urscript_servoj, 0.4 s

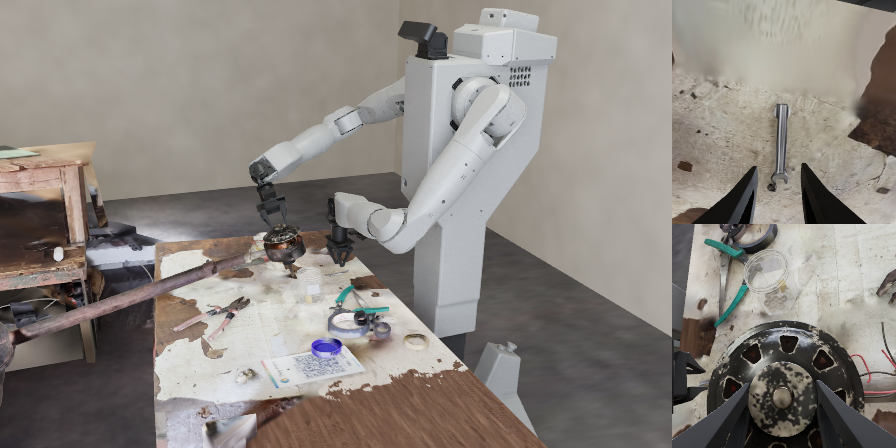R joints -31 -65 52 91 -29 -17 70, 489 -292 194, -13 68 -72, 96 -9 -26, 46. L joints 40 0 -93 -83 -49 7 82, 283 -257 43, 0 0 -100, -16 99 0, 31. Camera 1023 1692 948, -33 -88 -34, -94 35 0
servoj([-0.5486, -1.1290, 0.9112, 1.5906, -0.5041, -0.2926, 1.2212]) # right
rq_move(124) # right
servoj([0.6967, 0.0055, -1.6268, -1.4434, -0.8597, 0.1184, 1.4370]) # left
rq_move(168) # left

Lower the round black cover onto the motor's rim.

servoj([-0.5354, -1.1208, 0.9214, 1.5793, -0.4930, -0.2745, 1.2079]) # right
rq_move(255) # right
servoj([0.6986, 0.0070, -1.6255, -1.4483, -0.8620, 0.1170, 1.4318]) # left
rq_move(170) # left
